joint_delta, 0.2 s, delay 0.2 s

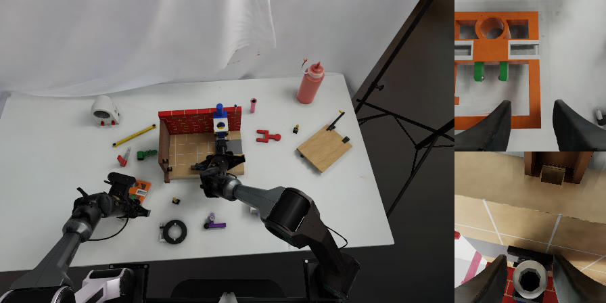R joints 56 127 -82 -62 46 -91, 389 1 59, 68 -13 -72, -6 97 -23, 39. L joints 3 75 -28 -11 35 27, 217 288 81, 24 -8 -97, -28 -96 1, 34. Camera -7 -10 940, 42 0 -91, -3 -100 -1

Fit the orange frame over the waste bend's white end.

R525434524542534521511 L500500500500500500501
